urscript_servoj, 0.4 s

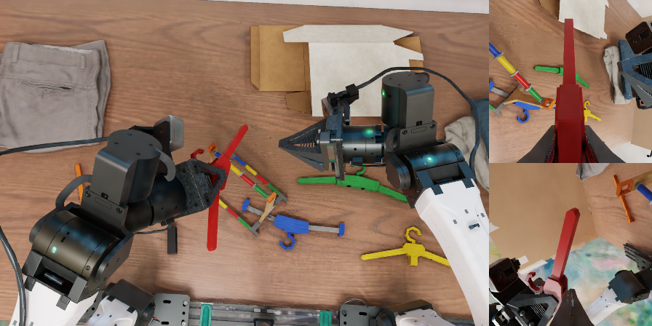R joints 17 80 65 -28 -66 68, 271 -11 306, 3 96 -28, -33 -26 -91, 0. L joints -24 55 71 -60 21 -50, 207 93 324, 47 -59 -66, 10 -71 70, 16. Camera 48 39 921, 29 2 -96, 6 -100 0
servoj([0.2958, 1.3925, 1.1343, -0.4918, -1.1563, 1.1927]) # right
rq_move(255) # right
servoj([-0.4223, 0.9617, 1.2341, -1.0525, 0.3717, -0.8640]) # left
rq_move(212) # left

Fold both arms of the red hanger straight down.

servoj([0.2965, 1.3920, 1.1339, -0.5099, -1.1595, 1.1847]) # right
servoj([-0.4242, 0.9730, 1.2311, -1.0465, 0.2986, -0.8711]) # left
rq_move(255) # left
